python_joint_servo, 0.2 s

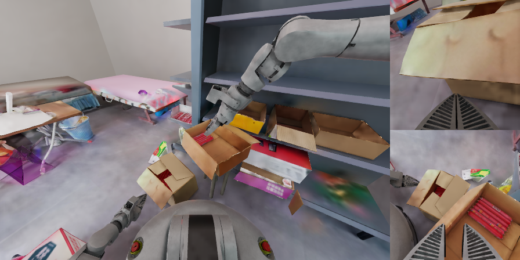R joints 68 -54 -104 -119 86 -59 17, 500 -39 653, 25 42 -87, 94 -32 12, 29. L joints 80 25 -1 -81 -1 -8 -9, 424 349 180, 81 -12 -57, -33 -91 -27, 0. Base. Camera 38 24 987, 81 0 -58, 0 -100 0
right.servo_j([1.185, -0.948, -1.816, -2.074, 1.501, -1.037, 0.304])
right.gripper.move(0.029)
left.servo_j([1.393, 0.444, -0.014, -1.410, -0.025, -0.131, -0.166])
left.gripper.move(0.000)
base.move(0.000, 0.000, 0.000)

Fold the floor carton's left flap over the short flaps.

right.gripper.move(0.030)
left.servo_j([1.316, 0.431, 0.012, -1.340, -0.013, -0.138, -0.166])
